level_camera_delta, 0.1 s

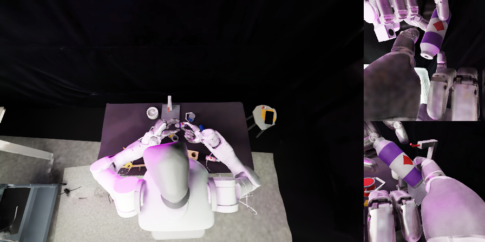R 26 1043 382, -77 -21 61, 47 -82 31, 28, tips -42 -78 194, -40 -121 199, -24 -81 96, -2 -80 90, 17 -88 80. L -10 1025 369, 96 20 17, -6 -46 89, 49, tips -46 68 189, -46 132 194, -24 86 93, -4 87 86, 15 92 76. Camera 1267, 1 93 36, 100 -2 0

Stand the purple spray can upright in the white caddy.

R500500500500500500472t500500500i500500500 L500500500500500499461t504509498i504490498
